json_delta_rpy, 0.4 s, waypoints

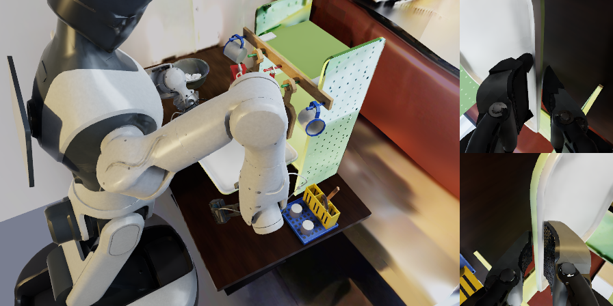R 299 -194 166, 21 72 -66, -3 68 73, 9. L 305 28 165, 29 -60 -75, -5 77 -63, 6. Camera -40 -735 1077, 31 57 -76, 88 -47 0

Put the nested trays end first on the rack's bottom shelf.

{"right": {"position": {"x": 100.2, "y": 8.7, "z": -0.7}, "rotation": {"roll": 0.7, "pitch": -0.8, "yaw": 0.0}, "grip": 0.00}, "left": {"position": {"x": 100.4, "y": 5.1, "z": 0.6}, "rotation": {"roll": -0.3, "pitch": -0.7, "yaw": 0.1}, "grip": 0.00}}
